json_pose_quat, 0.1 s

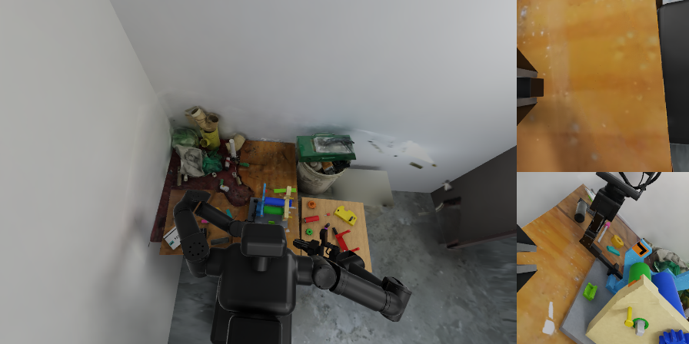R 177 -202 123, 29 87 -39, 67 -48 -58, 12. L 233 54 61, 25 0 -97, 3 100 1, 18. Camera -85 14 1424, 47 2 -88, 9 -100 2
{"right": {"position": [0.177, -0.202, 0.123], "rotation": [0.453, -0.799, -0.238, -0.315], "gripper": 0.012}, "left": {"position": [0.233, 0.054, 0.061], "rotation": [0.125, 0.016, 0.992, 0.004], "gripper": 0.018}}

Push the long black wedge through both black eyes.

{"right": {"position": [0.177, -0.202, 0.124]}, "left": {"position": [0.243, 0.054, 0.061], "rotation": [0.126, 0.015, 0.992, 0.005], "gripper": 0.001}}
